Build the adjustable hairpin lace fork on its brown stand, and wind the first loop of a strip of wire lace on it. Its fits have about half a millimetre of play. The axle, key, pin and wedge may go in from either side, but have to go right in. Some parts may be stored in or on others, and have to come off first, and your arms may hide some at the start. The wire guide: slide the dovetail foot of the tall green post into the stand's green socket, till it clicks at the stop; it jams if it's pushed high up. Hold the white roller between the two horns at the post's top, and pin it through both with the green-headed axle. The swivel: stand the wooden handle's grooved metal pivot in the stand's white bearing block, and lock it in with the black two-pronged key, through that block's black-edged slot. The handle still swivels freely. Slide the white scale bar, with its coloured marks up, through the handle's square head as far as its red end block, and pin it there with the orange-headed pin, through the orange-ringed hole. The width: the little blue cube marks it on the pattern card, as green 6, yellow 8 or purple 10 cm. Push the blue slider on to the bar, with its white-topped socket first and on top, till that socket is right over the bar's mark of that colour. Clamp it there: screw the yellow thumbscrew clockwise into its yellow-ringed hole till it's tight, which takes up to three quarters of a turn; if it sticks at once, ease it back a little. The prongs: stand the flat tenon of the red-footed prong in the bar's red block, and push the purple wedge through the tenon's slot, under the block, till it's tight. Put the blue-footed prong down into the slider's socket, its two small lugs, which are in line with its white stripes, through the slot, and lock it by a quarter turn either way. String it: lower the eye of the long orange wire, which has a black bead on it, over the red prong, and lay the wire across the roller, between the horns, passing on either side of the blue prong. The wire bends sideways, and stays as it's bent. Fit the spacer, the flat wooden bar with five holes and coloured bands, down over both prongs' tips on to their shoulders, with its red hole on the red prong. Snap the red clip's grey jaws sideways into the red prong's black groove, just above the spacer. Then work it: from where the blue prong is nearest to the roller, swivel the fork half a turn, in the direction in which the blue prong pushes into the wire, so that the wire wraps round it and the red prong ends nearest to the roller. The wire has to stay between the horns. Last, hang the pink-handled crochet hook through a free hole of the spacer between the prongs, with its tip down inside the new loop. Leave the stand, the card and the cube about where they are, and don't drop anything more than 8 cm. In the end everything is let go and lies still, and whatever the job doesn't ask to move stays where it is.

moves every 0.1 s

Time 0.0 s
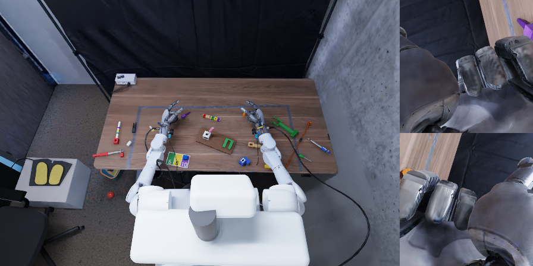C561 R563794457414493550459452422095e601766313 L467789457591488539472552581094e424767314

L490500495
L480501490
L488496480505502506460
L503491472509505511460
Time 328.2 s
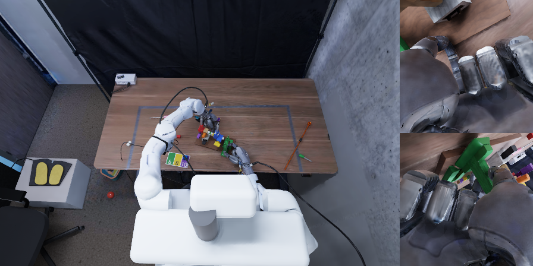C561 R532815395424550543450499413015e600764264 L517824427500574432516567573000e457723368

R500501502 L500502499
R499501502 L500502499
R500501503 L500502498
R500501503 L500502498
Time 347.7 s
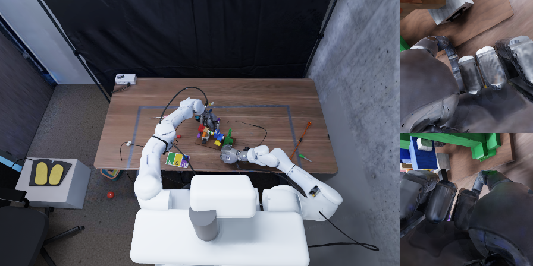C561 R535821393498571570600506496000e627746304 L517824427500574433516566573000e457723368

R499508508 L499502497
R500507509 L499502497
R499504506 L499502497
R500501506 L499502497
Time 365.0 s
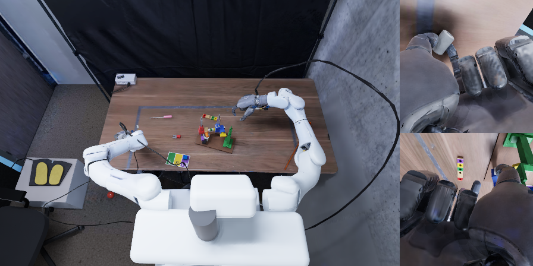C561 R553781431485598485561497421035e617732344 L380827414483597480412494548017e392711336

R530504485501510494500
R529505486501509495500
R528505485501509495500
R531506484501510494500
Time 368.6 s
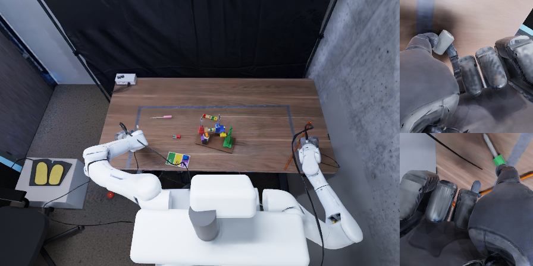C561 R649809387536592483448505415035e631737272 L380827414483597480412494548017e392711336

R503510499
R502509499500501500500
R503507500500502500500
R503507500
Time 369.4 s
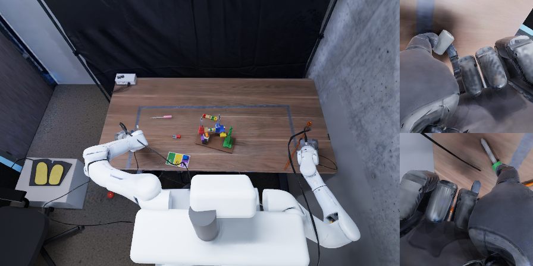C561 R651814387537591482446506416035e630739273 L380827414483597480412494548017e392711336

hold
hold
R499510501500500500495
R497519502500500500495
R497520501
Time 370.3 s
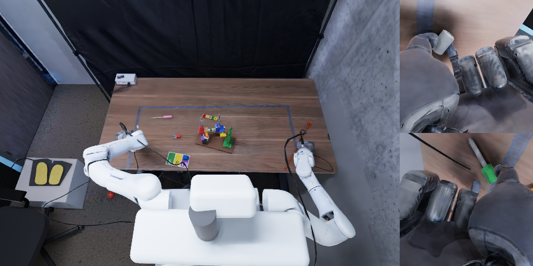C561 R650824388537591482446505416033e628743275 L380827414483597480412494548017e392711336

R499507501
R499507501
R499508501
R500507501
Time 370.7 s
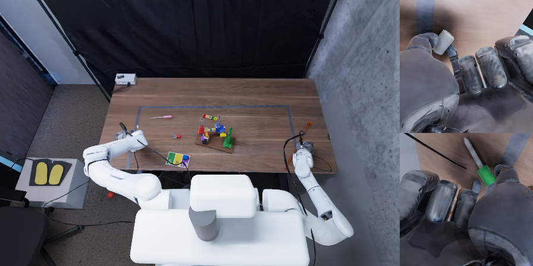C561 R649826388537591482446505416033e628744276 L380827414483597480412494548017e392711336

R500504501500501500492
R500503501500500500492
R499502500500500500474
R499501500500500500478
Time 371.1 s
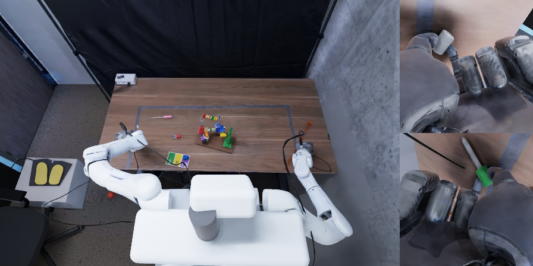C561 R650827388537591482446506416014e628744276 L380827414483597480412494548017e392711336

R499501500500500500489
R499501500500500500489
R499501500500500500489
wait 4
R498489500500501502490 L503488503
R496477501499502503490 L506476505
R491471508498503506490 L517475516502503498490
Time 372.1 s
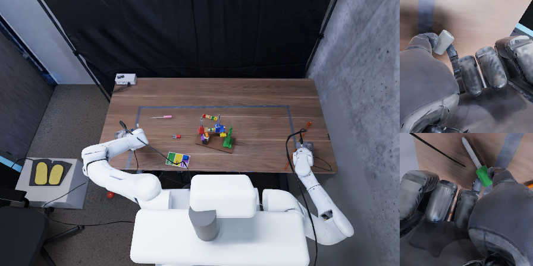C561 R647823388533592479444501417014e628743277 L382822414483596480412495548017e392709336

R485473513497504510490 L526482523504506496490
R486478514497504509490 L525490520504506496490
R486479516498504508490 L526493518504507496490
R482481516497505509490 L530494520504509495490e502491505
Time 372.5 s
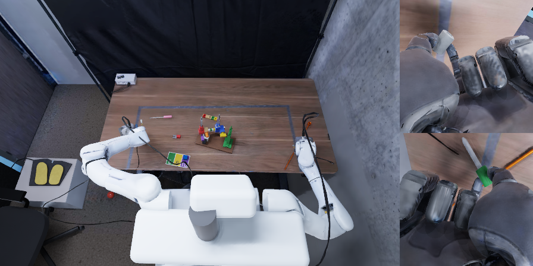C561 R641817391520594472440490421014e629743282 L390818421486598486416496554017e391707336

R483483515497505509490 L530495520504509495490e502491506
R483484515497505509490 L528492522505508496490
R482485515497505509490 L531490524505509496490
R482486515497504509490e506490525 L532493520504508496490
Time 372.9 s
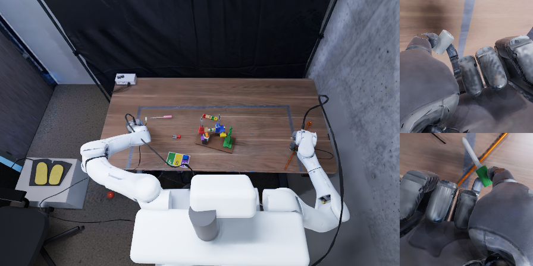C561 R632812395502594465437474427014e629744293 L402816429492599493423498564017e392704338

R482486515497505509490e508486525 L532493519504508497490
R484486514496505509490 L534492520504509497490
R482488514497504509490 L534491520504509496490
R482488515497505509490e503489524 L533490518504509496490
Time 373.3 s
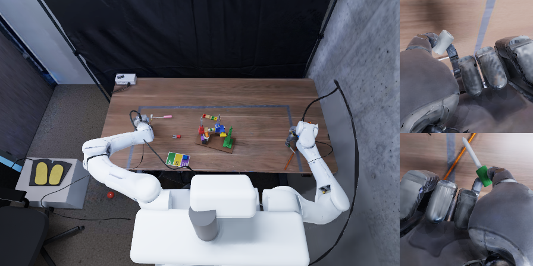C561 R623808400486591460437461433014e631741302 L414813437496600500431498572017e393704340

R480488514496506510490e505485525 L533490517505508497490
R485488514497505508490 L532490516505508497490
R482489514497505509490 L534489517504509497490
R479489514496505510490e499491523 L534489516504509497490
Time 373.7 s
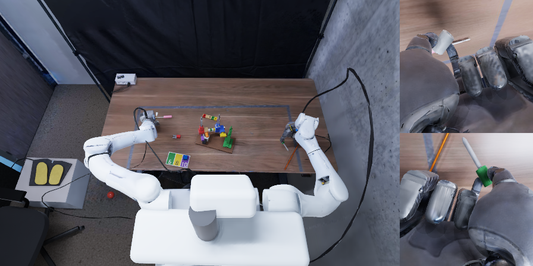C561 R615805404470585456439448441014e631738311 L426810443501600506439496579017e395704342

R480489514496505510490e501487523 L533488516505509497490
R484489514497505508490 L532487514505509497490
R482490514496505509490 L533485514505509497490
R480491513496505510490 L531486513505508498490
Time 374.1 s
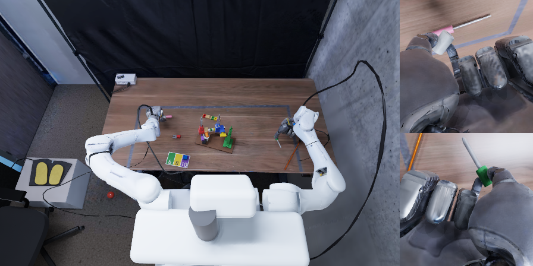C561 R606801408456577453443436449014e629736319 L438805448505599512449492585017e396703344

R481490514496505510490e498489519 L533485512505509498490
R480490514496506510490e500486519 L535483513505510497490
R485491513497505508490 L533484512505509497490e502503503
R482491513497505509490 L530484510505508498490e502504502
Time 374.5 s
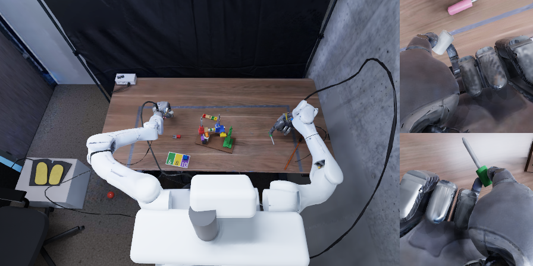C561 R598798413442567453449425457014e628733327 L450798453510598519459487590017e397703345

R479491513496506510490 L532485508505509498490
R481491512496505510490e496491517 L532488506504509498490
R480492513496505510490e497488517 L532485507505509498490
R483493514495506509490 L532482508506509498490
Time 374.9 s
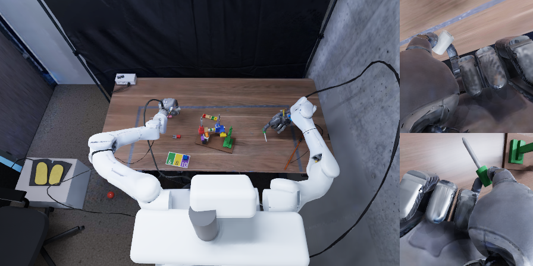C561 R589795417430554454459416465014e625732333 L462793455516596523470482594017e398704346

R482493512496505509490 L530481508506509498490
R480492512496505509490 L530480507506509498490
R480492513496506510490e494493515 L531479507507509498490
R480493512496505510490e496490513 L529480506506509499490
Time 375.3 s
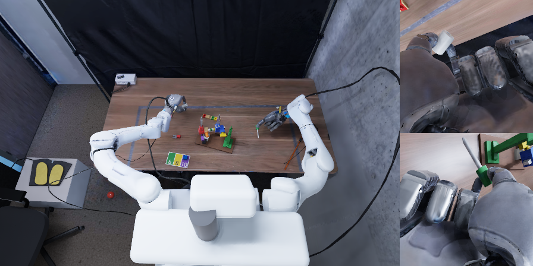C561 R579793422419539456470408473014e621732339 L474786457521593529481475595017e399703348

R485495512496505508490 L530480504506509499490
R481494514496506510490 L531479503507510499490
R480494512496505510490 L529481502506509499490
R481494512496506510490e492495512 L528480502506509499490
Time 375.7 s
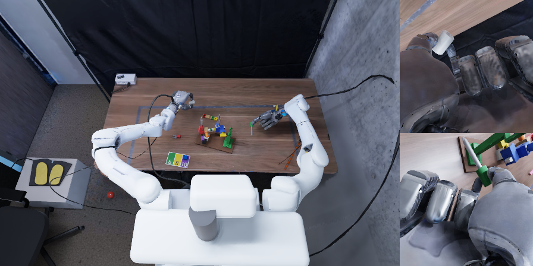C561 R571791426412525460482404481014e617731344 L485779458527590533492468594017e401703350

R479493514495507511490e492493513 L530478501507510499490e503503503
R484496511495505508490 L528480501507509499490e503503503
R482497511496505508490 L527483498506509498490
R478495513496506511490 L529484495506510499490
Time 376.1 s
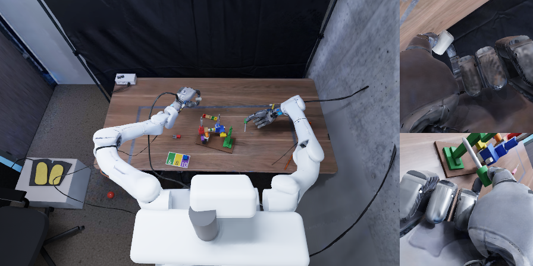C561 R562789430407510465494401488014e613731349 L495771458533587538504459591017e402703351

R480495512496505510490 L526484496506509499490
R481496512496505510490e489498511 L527481496507510499490
R477495513496506511490e487498511 L529479494508511500490
R482500510496505507490 L525482495506509500490
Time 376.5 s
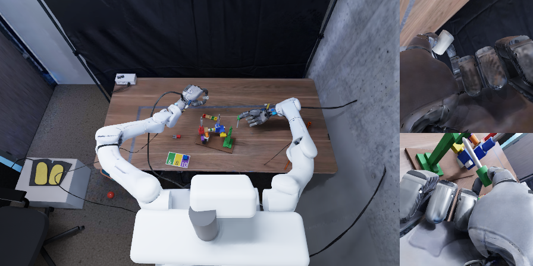C561 R553788435404494472508401494014e607732353 L506765455539583541516451586017e404702353

R483501503496504507490 L526482493506510500490
R482500499497504507490 L528480491508512500490
R485502497497504506490 L524483492507510500490
R493501497499502503490 L524484491506510500490
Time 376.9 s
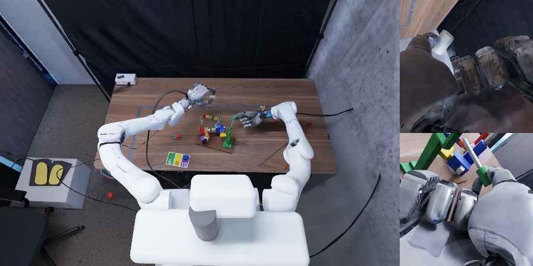C561 R546788435404485477516401498014e605734352 L515758451545579542527443578017e406701355

L527482488508512500490
R502499501e503495501 L523485490507509500490e506501505
R503500501e503494502 L522487489506510501490
R504502500 L525487483507513501490
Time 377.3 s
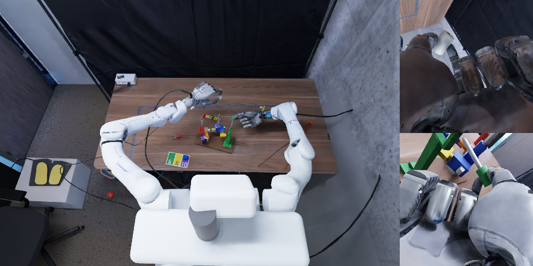C561 R546788435404484477517401498014e606734352 L524753446551575542539436567017e409701357

L520490487506510501490
L520489487507510501490
L524489482508514502490
L527490476509517503490
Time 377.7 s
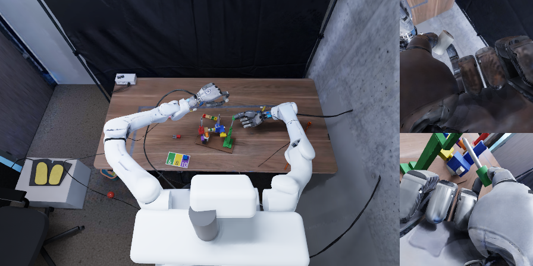C561 R546788435404484478517401498014e606734352 L532749439557572540550431552017e412700360

L526492476509517504490
L522497475509516505490
L521500475509516505490
Re501495503 L517504475508517506490
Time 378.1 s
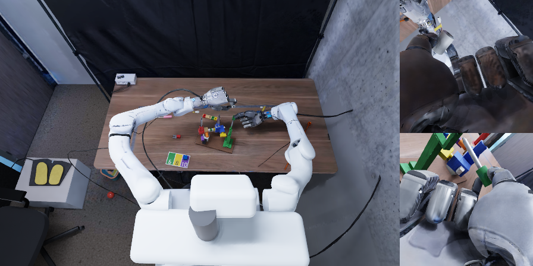C561 R546787435404484478517402497014e606734352 L540749428561571535565430530017e418697364

Re501494503 L515508476507517507490
R501502500 L511512478507516509490e518500509
L509514479507516510490e518501508
L506516482506515510490
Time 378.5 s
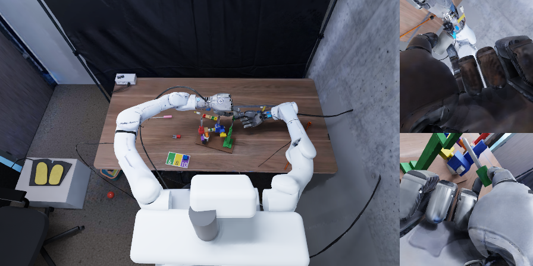C561 R546788435404484478517401497014e607733352 L543754419559576529578437507017e425696367

L504520483505514511490
L499523486505513513490
L496524488505513514490
L492525492504512516490e526498507
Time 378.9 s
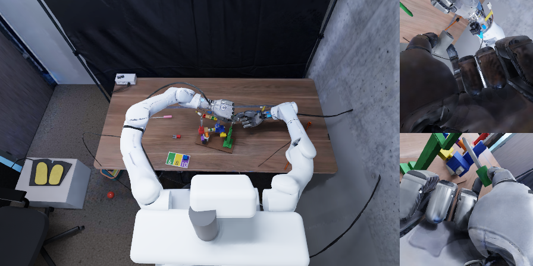C561 R546788435404484477517401497014e607733352 L540765414548584524588453489017e434693371

L490525494503511517490e526500507
L489523498502508516490
L489523497501507515490
L493514499501505510490
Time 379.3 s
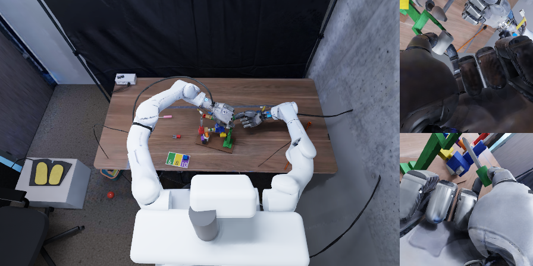C561 R546788435404484478517401497014e607733352 L535774413532592521594473478017e444693373

L493511500501503510490
L491511500501503512490
L491511501501503511490
Re502495502 L495507501501502508490e512504501
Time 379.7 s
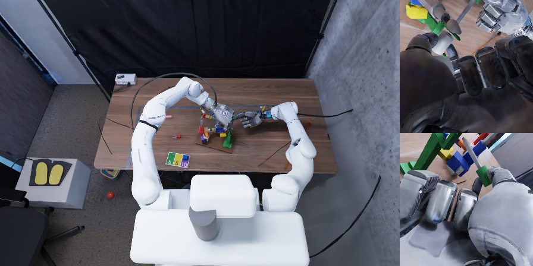C561 R546787435404484478517402497014e607733352 L531779413519596521596487474017e450692373

Re502495502 L499507499501501505490e507507501
R501503499 L504506497500500502490
L503508497499500503490
R498499499 L503508497499501503490
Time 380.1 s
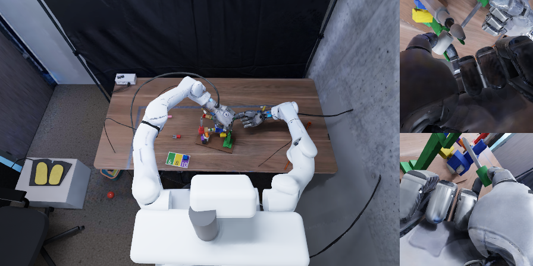C561 R546788435404485478517401497014e608732352 L531781413515597521596491474017e452693373

L503508497500501503490
L502509496500501503490
L501506497
L501503499
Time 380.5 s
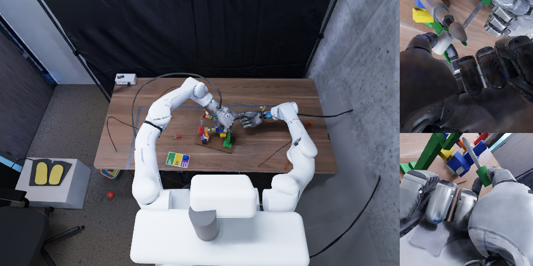C561 R546788435404484478517401498014e608732352 L532783412513597521596493473017e454694373

L500502500
Le499504500
L500501499
hold
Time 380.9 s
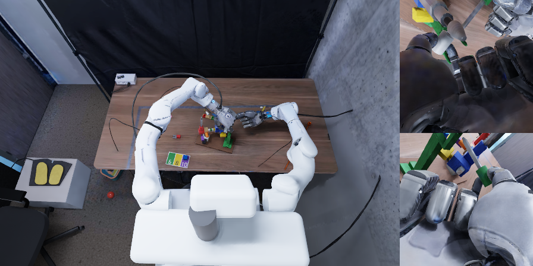C561 R546788435404484478517401497014e608732352 L532783412513597521596493473017e455695373

hold
L498501501
hold
hold
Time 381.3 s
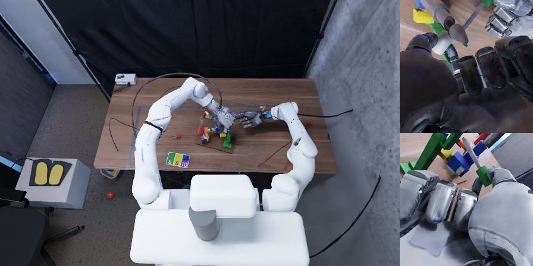C561 R546788435404484478517401497014e608732352 L532784412512597521596494473017e455695373

hold
hold
L503501499
L506502498501501499490
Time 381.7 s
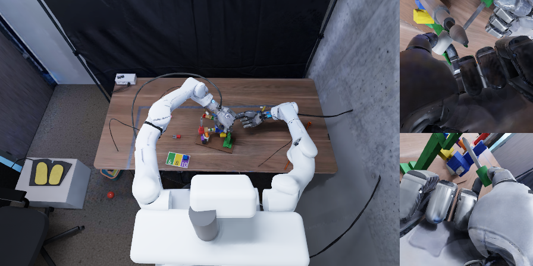C561 R546788435404484478517401497014e608732352 L532784412512597521596494473017e455695373

L507502497
L505501497
L502500499
L502499499
L502499499
L502499499
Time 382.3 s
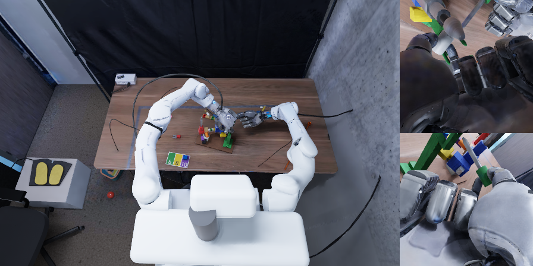C561 R546788435404484478517401497014e608732352 L533784411513597522596493473017e455696373

hold
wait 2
L502501500501501499490
L504501500
L504502498
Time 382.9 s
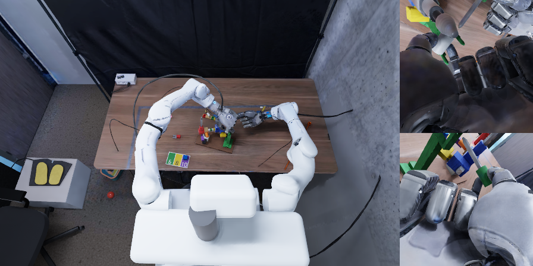C561 R546788435404484478517401497014e608732352 L534784411514596522596493472017e455696373

L504503498
L506504497
L506504497e500507500
L506504498e499507500
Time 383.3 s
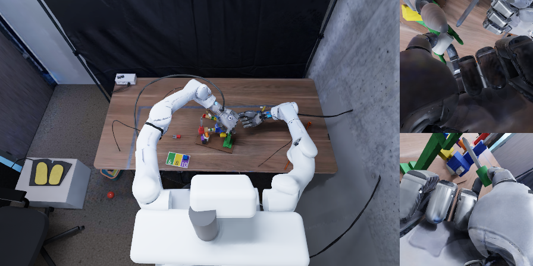C561 R546788435404484478517401497014e608732352 L536785411514596523596493471017e456697373

L506504497
L505505497
L505505497
L503503498
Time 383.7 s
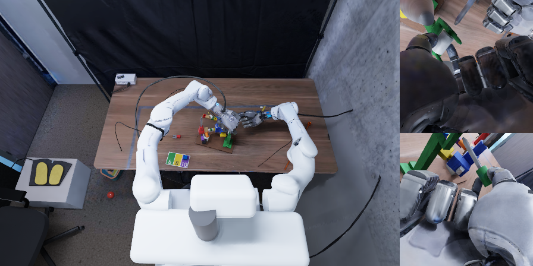C561 R546788435404484478517401497014e608732352 L538787410514596522596493472017e456699373

L502501499
hold
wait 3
R500499498
R500498495501500499490
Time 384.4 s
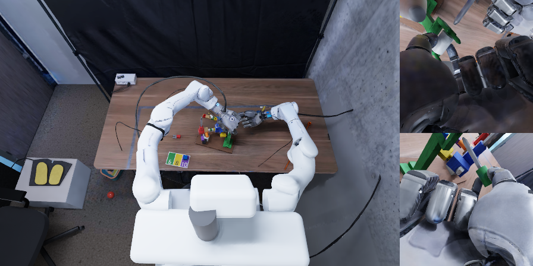C561 R546787434404485477516401497014e608732352 L538787410514596522596492472017e457699373

R500498494
R499499496
R499500498
hold
